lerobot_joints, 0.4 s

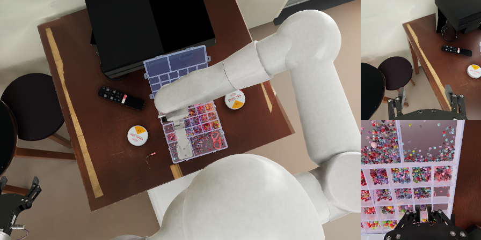R joints 88 9 -121 -95 -4 1 58, 311 10 18, 0 -1 -100, 8 100 -1, 11. L joints 52 32 -77 -126 -31 44 -69, 256 433 284, 75 -30 -59, -37 -93 -1, 71. Camera 132 61 1108, 15 -6 -99, -36 -93 0
{"right_j1.pos": 88.2, "right_j2.pos": 9.4, "right_j3.pos": -121.3, "right_j4.pos": -94.6, "right_j5.pos": -3.9, "right_j6.pos": 1.4, "right_j7.pos": 58.4, "right_grip.pos": 15, "left_j1.pos": 51.6, "left_j2.pos": 31.7, "left_j3.pos": -77.2, "left_j4.pos": -125.5, "left_j5.pos": -30.7, "left_j6.pos": 44.4, "left_j7.pos": -68.8, "left_grip.pos": 100}

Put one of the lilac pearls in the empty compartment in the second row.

{"right_j1.pos": 87.3, "right_j2.pos": 9.0, "right_j3.pos": -121.6, "right_j4.pos": -94.0, "right_j5.pos": -4.4, "right_j6.pos": 1.5, "right_j7.pos": 57.9, "right_grip.pos": 12, "left_j1.pos": 51.6, "left_j2.pos": 31.7, "left_j3.pos": -77.2, "left_j4.pos": -125.5, "left_j5.pos": -30.7, "left_j6.pos": 44.4, "left_j7.pos": -68.8, "left_grip.pos": 100}
